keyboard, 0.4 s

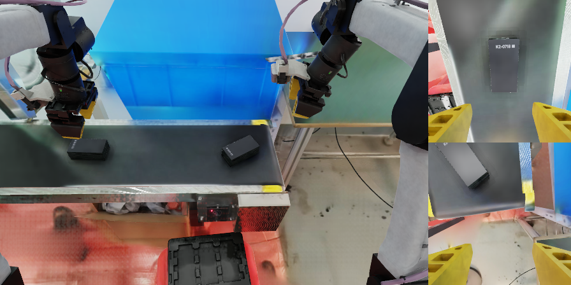R 210 445 482, -31 95 1, 7 2 100, 59. L -294 462 417, -9 99 -4, 2 4 100, 59. Camera 577, 2 78 62, 100 -3 0

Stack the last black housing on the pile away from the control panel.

R> x1 L> x1
